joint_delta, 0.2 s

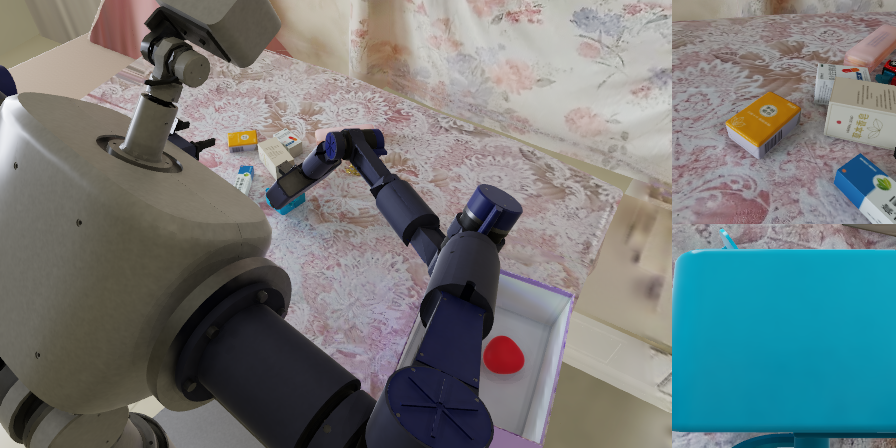R joints 13 109 7 -45 75 52 -27, 445 204 45, 4 54 -84, 100 -8 0, 81. L joints 77 93 -78 -125 24 28 -16, 385 426 134, 95 0 -32, 0 -100 0, 82. Camera -126 -449 946, 48 43 -76, 66 -75 -1

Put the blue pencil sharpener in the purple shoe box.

R497506501510500498493501
